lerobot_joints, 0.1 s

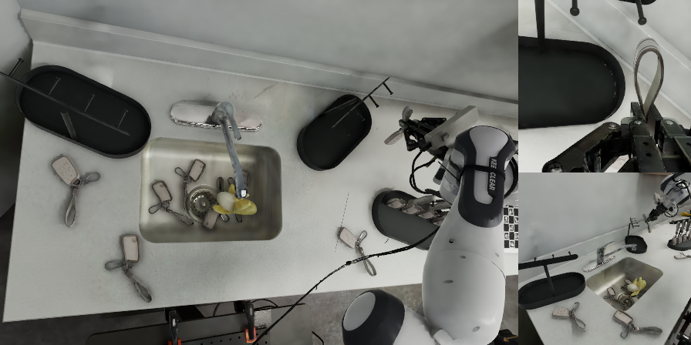R joints -36 54 -13 -60 57 127 68, 705 -516 324, 65 14 -75, 52 -80 31, 9. Camera 441 204 1018, 15 -36 -92, -4 -93 36
{"j1.pos": -35.9, "j2.pos": 53.9, "j3.pos": -12.7, "j4.pos": -60.2, "j5.pos": 57.2, "j6.pos": 127.0, "j7.pos": 67.7, "grip.pos": 11}

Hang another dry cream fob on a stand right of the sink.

{"j1.pos": -35.7, "j2.pos": 59.3, "j3.pos": -11.2, "j4.pos": -52.8, "j5.pos": 57.6, "j6.pos": 128.4, "j7.pos": 68.0, "grip.pos": 0}
